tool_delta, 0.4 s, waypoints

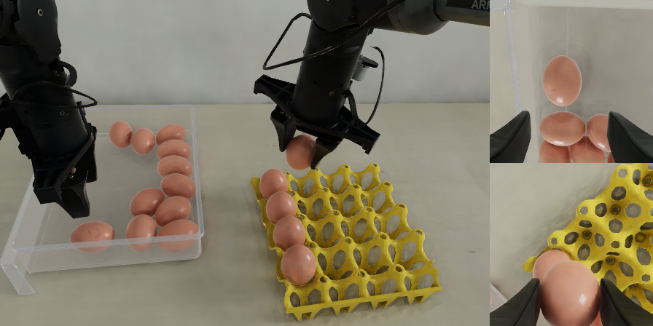R 80 334 412, -8 98 16, 81 16 -57, 42. L -201 346 345, 5 100 -2, -16 3 99, 56. Camera 457, 0 66 75, 100 -1 0

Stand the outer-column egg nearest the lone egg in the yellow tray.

R510502511497498501495 L506499525507503503499
